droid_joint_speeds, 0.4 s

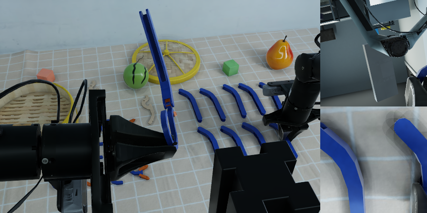R joints -2 112 -71 0 52 -1, 360 -317 14, 0 0 -100, -2 -100 0, 11. L joints -22 53 -48 -80 67 -80, 115 38 353, 2 -99 -17, 97 -1 22, 7. Camera -111 76 647, 70 -11 -71, -16 -99 0

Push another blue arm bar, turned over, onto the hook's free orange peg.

[0.00, -0.14, -0.12, 0.03, 0.26, -0.04, 1.00, 0.00, 0.00, 0.00, 0.00, 0.00, 0.00, 1.00]
